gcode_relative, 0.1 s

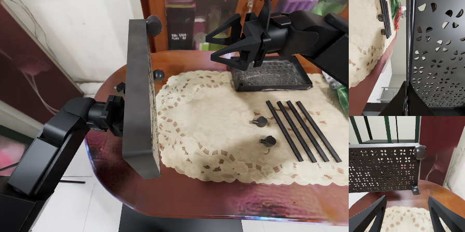R 517 -57 271, -6 99 -15, 100 6 -3, 62. L 400 93 151, -11 -99 -2, 1 -2 100, 2. Base. Camera 220 25 487, 50 1 -87, 1 -100 -1

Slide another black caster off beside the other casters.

T1 G91 G1 X6.2 Y17.8 Z9.3 A1.9 B-0.1 C0.8 S62.9
T2 G91 G1 X0.0 Y0.0 Z0.0 A0.0 B0.0 C0.0 S0.0
